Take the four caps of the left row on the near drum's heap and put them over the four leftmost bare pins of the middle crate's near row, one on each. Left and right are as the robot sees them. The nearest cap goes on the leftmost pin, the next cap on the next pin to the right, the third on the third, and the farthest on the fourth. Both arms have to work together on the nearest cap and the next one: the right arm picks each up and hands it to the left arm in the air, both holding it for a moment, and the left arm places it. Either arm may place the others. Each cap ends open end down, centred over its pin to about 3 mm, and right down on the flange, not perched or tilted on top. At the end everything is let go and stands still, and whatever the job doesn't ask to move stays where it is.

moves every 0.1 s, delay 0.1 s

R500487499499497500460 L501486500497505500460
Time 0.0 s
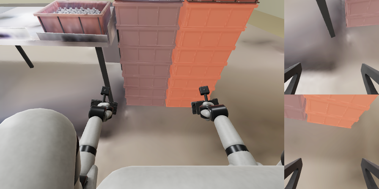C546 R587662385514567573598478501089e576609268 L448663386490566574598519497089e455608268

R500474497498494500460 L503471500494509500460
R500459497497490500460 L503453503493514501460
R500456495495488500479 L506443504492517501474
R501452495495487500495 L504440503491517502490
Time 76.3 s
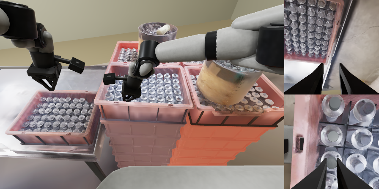C546 R482613349464593497492500600015e562527307 L422584337480598495519499402023e430498257

R500499500500499500514
R500499500500499500508
hold
hold
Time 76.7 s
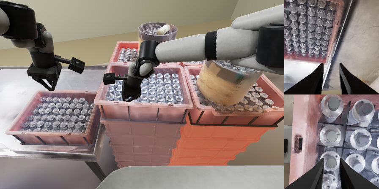C546 R482613349464593497492500600023e563526307 L422584337480598495519499402023e430498257

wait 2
R507487501500501500500
R515474504500503500500
R527463510500508500500
R536458515501513501500
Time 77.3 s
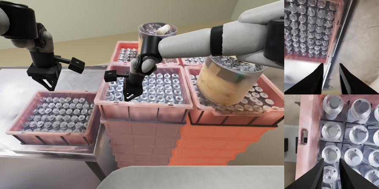C546 R486606350464593499495500600023e567522305 L422584337480598495519499402023e430498257

R543461517501518502500
R546464518502521502500
R548466518501522501500
R547466517501521501500e531490484
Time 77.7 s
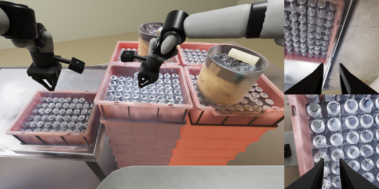C546 R503592356463593509521499598023e579515299 L422584337480598495519499402023e430498257

R546465517502521502500e530492484
R547468515501521502500
R549470514500522501500
R546465516501522502500
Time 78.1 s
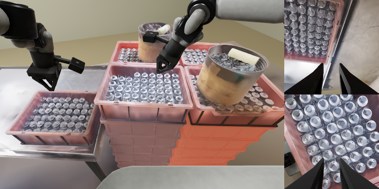C546 R521580362465592520548499588023e588511293 L422584337480598495519499402023e430498257

R545464517502521502500
R549469516502521501500
R545478514501517501500
R540484512501513501500e513500491
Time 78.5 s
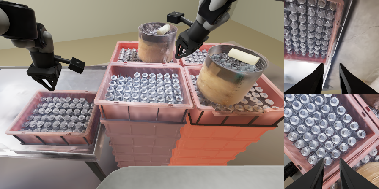C546 R538568369470590531570498572023e594507288 L422584337480598495519499402023e430498257

R536489510500512501500e512503494
R537496510500512501500
R538500510500511501500
R539500511500510501500
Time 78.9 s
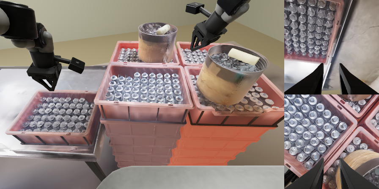C546 R551566374475590536579498561023e597508285 L422584337480598495519499402023e430498257

R526498508500507501500
R525499507500507501500
R528500509501507501500
R531500509501508501500
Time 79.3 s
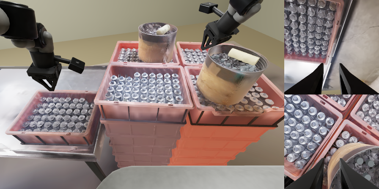C546 R562566377477589539585499553023e599509285 L422584337480598495519499402023e430498257

R524499507500506501500
R517501505500504501500
R513503504501503501500
R513505503500503501500
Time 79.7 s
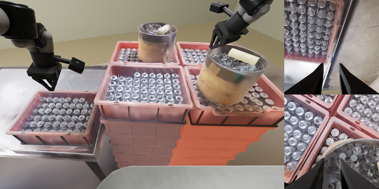C546 R569568380479589540588500547023e600510284 L422584337480598495519499402023e430498257

R514504503500504500500
R509501502
R503501501
R503503502
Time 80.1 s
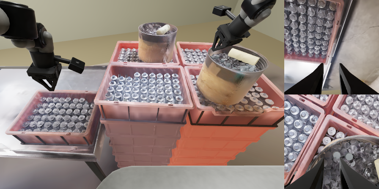C546 R572570381480589540589500545023e600511284 L422584337480598495519499402023e430498257

R503505501
R503506500
R503505500
R504503500
